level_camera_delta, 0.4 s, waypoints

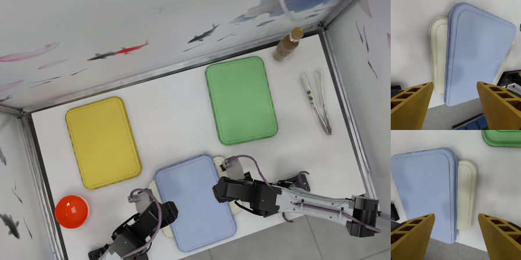R 114 1121 -103, -29 95 4, 90 27 34, 74. L -111 1116 -194, 30 94 16, 83 -34 44, 73. Camera 1212, 0 100 7, 100 0 0

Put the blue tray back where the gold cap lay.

R481508472488499503499 L516517489498510500501
